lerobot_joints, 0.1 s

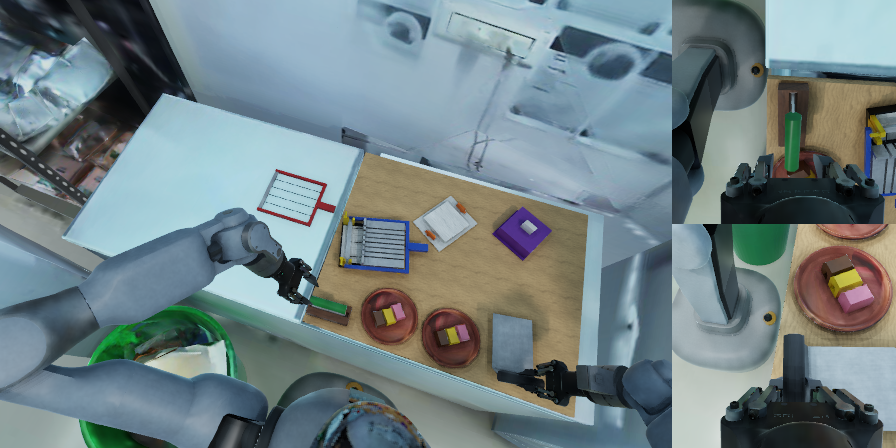R joints -67 -43 1 112 50 24 -50, 276 -360 89, -6 39 -92, 99 14 0, 24. L joints 59 39 -30 -126 108 -16 -55, 291 181 180, 0 -46 -89, 100 4 -2, 45. Camera 104 57 1068, 39 14 -91, 33 -95 0
{"right_j1.pos": -66.6, "right_j2.pos": -43.4, "right_j3.pos": 1.4, "right_j4.pos": 112.3, "right_j5.pos": 49.8, "right_j6.pos": 24.3, "right_j7.pos": -50.2, "right_grip.pos": 23, "left_j1.pos": 59.3, "left_j2.pos": 39.4, "left_j3.pos": -29.7, "left_j4.pos": -126.4, "left_j5.pos": 107.6, "left_j6.pos": -16.2, "left_j7.pos": -54.7, "left_grip.pos": 44}

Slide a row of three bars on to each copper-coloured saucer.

{"right_j1.pos": -68.7, "right_j2.pos": -41.7, "right_j3.pos": 1.7, "right_j4.pos": 111.8, "right_j5.pos": 48.1, "right_j6.pos": 23.6, "right_j7.pos": -48.3, "right_grip.pos": 0, "left_j1.pos": 59.3, "left_j2.pos": 39.4, "left_j3.pos": -29.7, "left_j4.pos": -126.4, "left_j5.pos": 107.6, "left_j6.pos": -16.2, "left_j7.pos": -54.7, "left_grip.pos": 45}
